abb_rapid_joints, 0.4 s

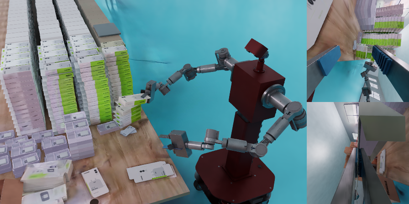R joints 156 -53 -5 46 43 53 -53, 623 -306 224, 67 71 21, 20 10 -97, 1. L joints -147 -77 141 -58 -89 36 -44, 644 105 180, 50 -78 -38, 20 -32 93, 63. Torso joints 23. Base. Head 0 54. Camera 1155 1297 1339, -29 -77 -56, -94 35 0
T_ROB_R: MoveAbsJ [156.1,-52.7,-5.4,45.9,42.9,53.5,-52.6], vmax, fine, tool0;
T_ROB_R: g_MoveTo 1.3;
T_ROB_L: MoveAbsJ [-146.6,-77.3,141.5,-57.8,-89.4,36.2,-43.6], vmax, fine, tool0;
T_ROB_L: g_MoveTo 63.2;
Set_torso [22.9];
Set_base [0.0,0.0,0.0];
Set_head [0.0,54.3];

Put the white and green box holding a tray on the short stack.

T_ROB_R: MoveAbsJ [156.8,-46.0,-4.0,46.4,31.6,53.6,-41.1], vmax, fine, tool0;
T_ROB_R: g_MoveTo 0.2;
T_ROB_L: g_MoveTo 64.0;
Set_base [0.0,0.1,0.0];
